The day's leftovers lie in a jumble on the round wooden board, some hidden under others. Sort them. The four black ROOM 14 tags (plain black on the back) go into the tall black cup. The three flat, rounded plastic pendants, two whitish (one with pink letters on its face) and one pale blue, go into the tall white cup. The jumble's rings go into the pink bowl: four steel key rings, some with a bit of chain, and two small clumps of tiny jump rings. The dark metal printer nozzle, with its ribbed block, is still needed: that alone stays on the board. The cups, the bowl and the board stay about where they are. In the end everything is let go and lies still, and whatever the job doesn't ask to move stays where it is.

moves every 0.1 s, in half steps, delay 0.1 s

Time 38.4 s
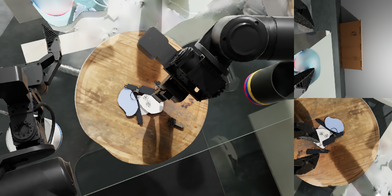C579 R540699282491599505565502576032e620605283 L456664311479525595598501522095e497624170

R509550506488498518500
R508548504488498518500
R508538502493500507500
R510530500
R499518496
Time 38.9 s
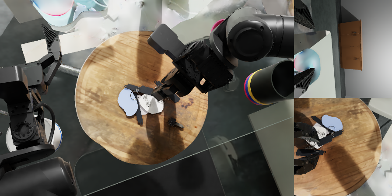C579 R540709283478597497562517576032e624604282 L456664311479525595598501522095e497624170

R499510496
R499506498
R499504498
R501502497500500500482
R499502496500500500482
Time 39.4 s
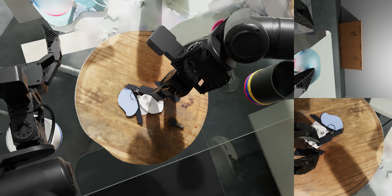C579 R540711283478597497562517576030e623605282 L456664311479525595598501522095e497624170

R499502496500498500485
R502502499500498500490
R502502499500500500491
R503502498500500500491
R503494498
